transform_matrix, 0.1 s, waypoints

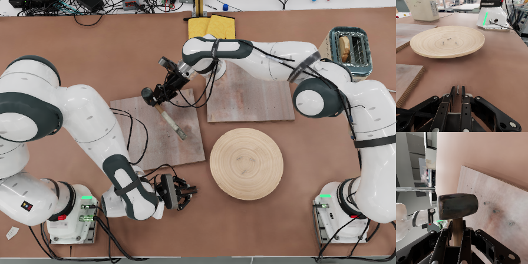R 384 200 111, -50 71 -49, 28 -40 -87, 25. L 38 46 15, 20 -79 -58, -97 -24 -1, 18. Camera -97 -4 1034, 36 3 -93, -1 -100 -3
right matrix: 0.817 0.285 -0.502 0.384 0.577 -0.399 0.713 0.200 0.003 -0.872 -0.490 0.111; gripper: 0.025
left matrix: 0.133 -0.971 0.201 0.038 -0.562 -0.241 -0.791 0.046 0.816 -0.008 -0.577 0.015; gripper: 0.018

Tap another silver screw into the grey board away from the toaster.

right matrix: 0.818 0.285 -0.499 0.384 0.575 -0.397 0.715 0.201 0.006 -0.872 -0.489 0.111; gripper: 0.000
left matrix: 0.140 -0.968 0.206 0.040 -0.557 -0.249 -0.792 0.047 0.819 -0.005 -0.574 0.014
